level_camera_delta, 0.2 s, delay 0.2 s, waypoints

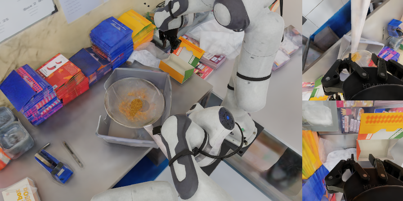R 94 976 946, -6 100 -6, 71 0 -70, 53. L 43 889 406, -49 83 25, -87 -44 -23, 67. Camera 1098, 0 85 53, 100 0 0

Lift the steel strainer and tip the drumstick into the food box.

R496512504500496500501 L513513493501500498501
